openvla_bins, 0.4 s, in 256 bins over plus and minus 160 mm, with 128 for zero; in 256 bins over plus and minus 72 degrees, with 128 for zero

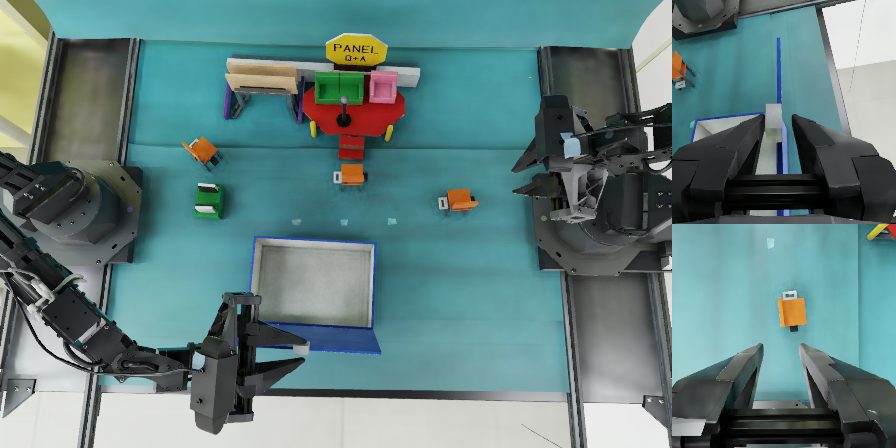R 273 -66 681, -48 17 86, 3 -98 21, 27. L -51 167 603, 89 8 45, -7 100 -4, 20. Camera 869, 0 -22 -97

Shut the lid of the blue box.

128 128 128 128 128 128 104 131 93 135 105 125 121 70
